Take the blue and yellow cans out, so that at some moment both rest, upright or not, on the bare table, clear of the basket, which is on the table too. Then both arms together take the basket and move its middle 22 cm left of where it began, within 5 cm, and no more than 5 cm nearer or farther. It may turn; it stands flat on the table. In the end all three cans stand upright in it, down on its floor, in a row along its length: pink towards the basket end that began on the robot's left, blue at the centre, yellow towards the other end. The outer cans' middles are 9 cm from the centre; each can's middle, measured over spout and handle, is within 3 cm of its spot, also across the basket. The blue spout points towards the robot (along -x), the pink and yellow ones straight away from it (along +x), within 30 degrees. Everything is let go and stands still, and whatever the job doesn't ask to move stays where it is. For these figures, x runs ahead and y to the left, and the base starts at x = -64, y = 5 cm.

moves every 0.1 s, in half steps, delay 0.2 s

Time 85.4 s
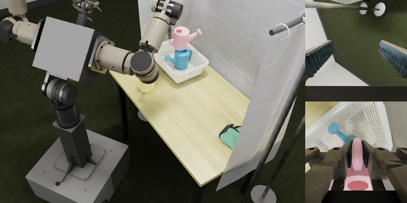C546 R525781665512599507495494600015e507689597 L411761695542578547430560462076e322670644

R462502509496466497490e486502507
R466502507497470499490e486500504
R468500506497474499490e487502506
R474500506497478499490e489502505
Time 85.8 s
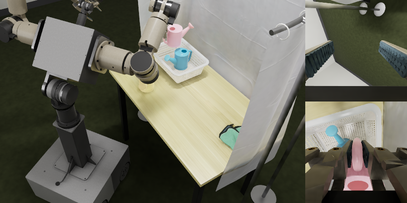C546 R516781667513599507467497594015e504689599 L411761695542578547430560462076e322670644

R479502503497482499490e492502506
R484502503499486498490e495502503
R488500503497490499490e497502504
R494500501498494501490e497502504
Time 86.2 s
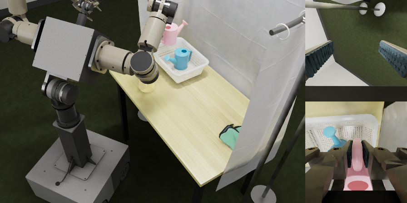C546 R511781668513599508452499588015e501689599 L411761695542578547430560462076e322670644

R496502500e499498498
hold
hold
hold
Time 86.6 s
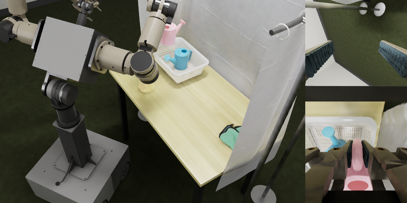C546 R510781669513599508449500586015e501689599 L411761695542578547430560462076e321670644

hold
R496508495
R489516492500502500490
R493522494
R499526498
R500526500
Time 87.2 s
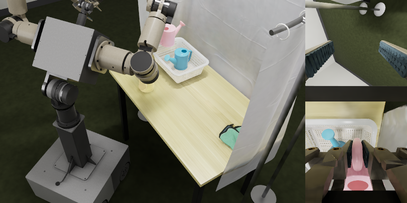C546 R509784668513599508450500586015e501689599 L411761695542578547430560462076e321670644

R500526500
R499518498
R499518498
R500526500
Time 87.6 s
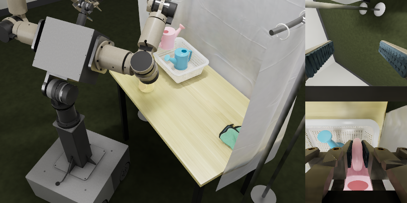C546 R509789668513599508450500586015e501691601 L411761695542578547430560462076e321670644

R502528499
R502528499
R500518500
R499518498
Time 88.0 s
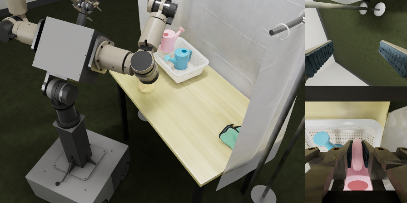C546 R509795668513599508450500586015e501692602 L411761695542578547430560462076e321670644

R501524497
R501526497
R501528497
R501528497
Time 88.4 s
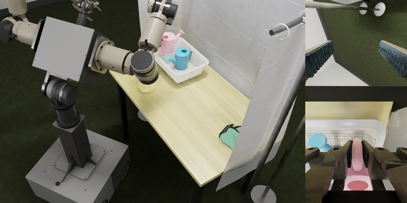C546 R509799667513599508450500586015e502693603 L411761695542578547430560462076e321670644

R501526497
R501522497
R501524497
R501526497
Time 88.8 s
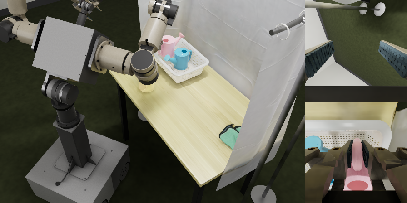C546 R509806667513599508450500586015e503696604 L411761695542578547430560462076e321670644

R502526495
R502526495
R503526496
R501516497
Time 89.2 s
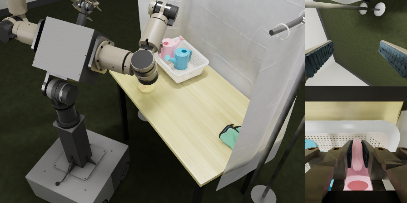C546 R509812666513599508450500586015e503698606 L411761695542578547430560462076e321670644

R501516497
R503524496
R501516497
R501510497
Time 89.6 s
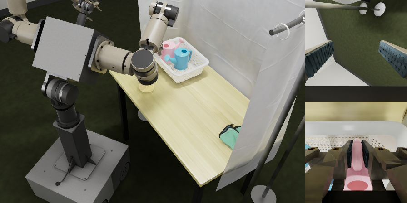C546 R510816666513599508450500586015e504700607 L411761695542578547430560462076e321670644

R501512497
R501510497
R502506499
R500502500499500498527
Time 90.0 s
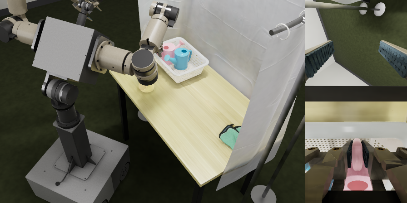C546 R510818665513599508450500586015e504701608 L411761695542578547430560462076e321670644

R500500500499500498527
R500500500500500500522
R500500500500500500505
hold
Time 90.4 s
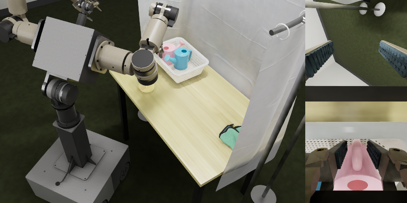C546 R510819665513599507450500586038e504701608 L411761695542578547430560462076e321670644

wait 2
R500488500
R500476500
R501448502500500500535
R501422502500500500535
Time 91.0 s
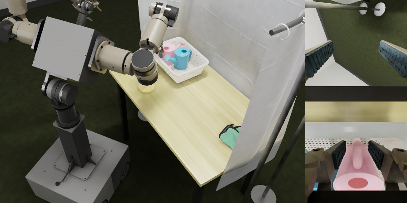C546 R510816665513599507450501586041e504699606 L411761695541578547430560462076e321670644

R499416503503500501523
R499416503503500501506
R501454502
R499490503
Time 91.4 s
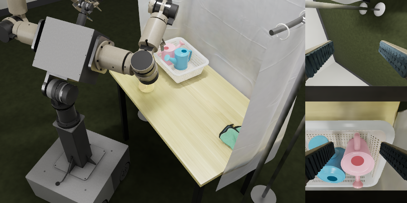C546 R510801665513599507450500586075e503693602 L411761695541578547430560462076e321670644

R500500500
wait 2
R497500499e498500501
R494500496500506500500e496498500
R489502490501514502500e492496497
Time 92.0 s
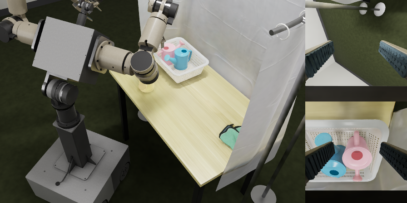C546 R510797665513599508450500586075e502691600 L411761695541578547430560462076e321670644

R482504484500520504500e491492495
R480506481501526506500e489492494
R477508475501532506500e485488492
R475506470498536505500e482488491
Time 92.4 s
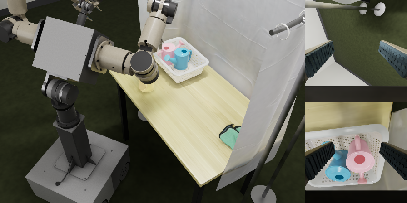C546 R506798662511599506464498593075e500690600 L411761695541578547430560462076e321670644

R474508468499540507500e480488490
R475508465501546506500e478486486
R475508461500552504500e478484486
R477508460498556505500e478486486
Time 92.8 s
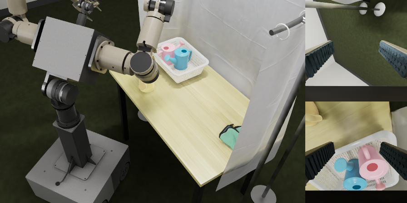C546 R501800656507600503492497600075e497687598 L411761695541578547430560462076e321670644

R479508459498558505500e475486485
R480508458500560504500e474486483
R485506458499562503500e474486481
R490506460499564503500e474488483
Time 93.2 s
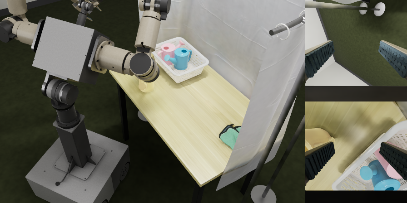C546 R496802647503600500537499593075e492684594 L411761695541578547430560462076e321670644

R493506461499564503500e474488483
R494504463498564501500e474490483
R497504466500564500500e476490482
R500504467502562499500e478490482
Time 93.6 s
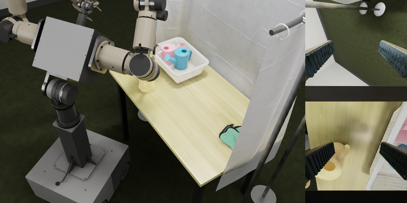C546 R493803638501600498578501563075e486681591 L411761696541578547430560462076e321670644

R502504471502558499500e479492483
R503502474500554500500e481494487
R506502475500550500500e481496489
R506502480502544499500e483496488
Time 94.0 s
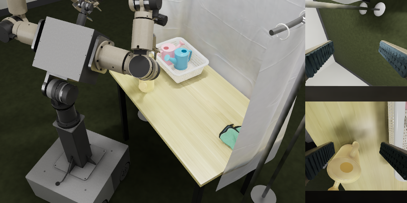C546 R493804631500600499598500519075e481679587 L411761696541578547430560462076e321670644

R506500484502538499500e486496489
R505500487502530499500e489496492
R504500489502520499500e493498494
R502500495500512500500e496500497
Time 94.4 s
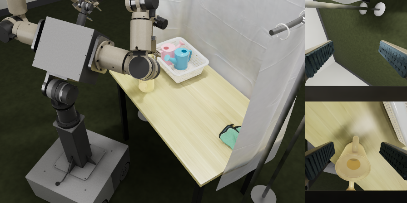C546 R494804627500600500599500486075e478679585 L411761696541578547430560462076e321670644

Re498500501
hold
hold
hold
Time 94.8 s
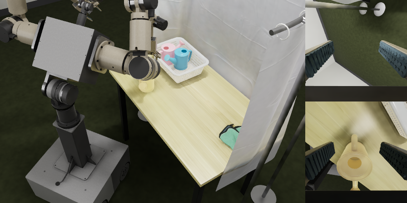C546 R494804626500600500598500479075e477679585 L411761696541578547430560462076e321670644

hold
R498512501500500500466
R497524504500500500466
R495526503500498500476
R495518503500498500494
R497520499
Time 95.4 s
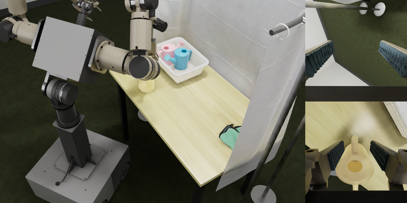C546 R494808627500600500598500479045e478680586 L411761695541578547430560462076e321670644

R499526498e523508516
R499526498e526508517
R497526499
R499524498
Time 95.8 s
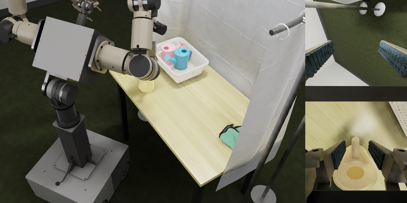C546 R494813627500600501598500480042e481682590 L411761695541578547430560462076e321670644

R500522500
R500522500
R499516498
R497510499
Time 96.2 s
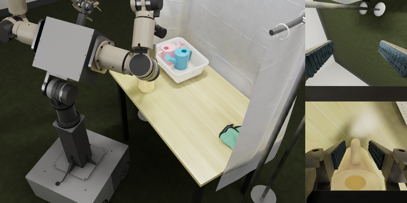C546 R494818627500600500598500480042e483684593 L411761695541578547430560462076e321670644

R500504500500500500460
R500500500500500500460
R500500500500500500472
R500500500500500500486
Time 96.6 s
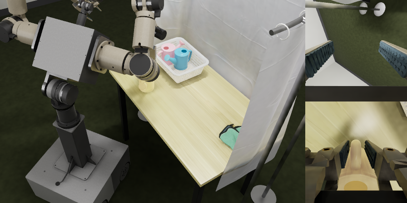C546 R494820627500600500598500480015e484684594 L411761695541578547430560462076e321670644

R500500500500500500486
R500500500500500500486
R500488500
R500476500
R500442500e490470460
R500410500e481460440
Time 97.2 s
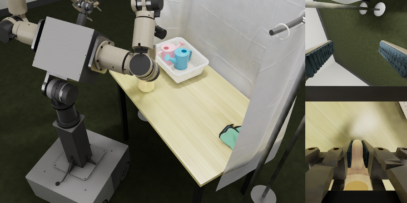C546 R493818627500600500598500480015e483683592 L411761695541578547430560462076e321670644

R502400504
R504402505
R541416503502484499490
R578430501502468499490
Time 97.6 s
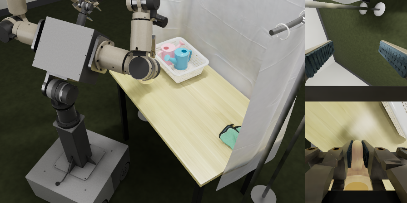C546 R493799626500600500598500480015e480676582 L411761696541578547430560462076e321670644

R547462500500484500490
R508492503
hold
hold
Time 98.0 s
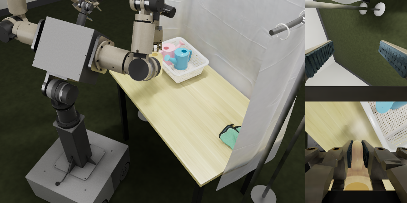C546 R503787626500600500600500493015e484673575 L411761695541578547430560462076e321670644

hold
R499500498500498500490e502500499
R501502497500492500490e506498499
R500502496498482501490e513498500
R499502494496474502490e520498500
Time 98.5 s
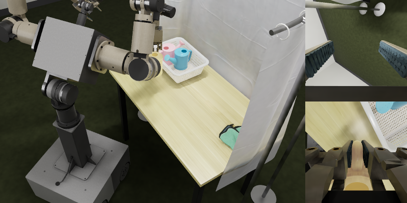C546 R503787626500600500600500495015e485673575 L411761695541578547430560462076e321670644

R499502494497468504490e525498501
R501500493496460506490e530498499
R503500492496454506490e538500500
R506502493498450505490e540500496
